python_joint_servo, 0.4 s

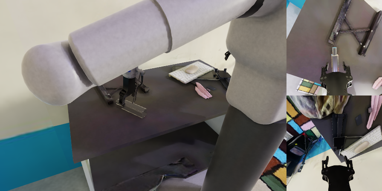R joints 99 76 -122 -114 -34 -16 48, 384 -321 116, 32 4 -95, 38 91 17, 69. L joints 6 72 17 -123 -137 17 68, 317 311 64, 25 0 -97, 51 -85 14, 63. Camera -260 491 472, 77 -33 -55, -39 -92 0
right.servo_j([1.726, 1.324, -2.136, -1.992, -0.587, -0.277, 0.837])
right.gripper.move(0.069)
left.servo_j([0.098, 1.253, 0.301, -2.141, -2.388, 0.298, 1.195])
left.gripper.move(0.063)

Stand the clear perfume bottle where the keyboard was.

right.gripper.move(0.070)
left.servo_j([0.006, 1.159, 0.365, -2.004, -2.437, 0.426, 1.227])
left.gripper.move(0.052)
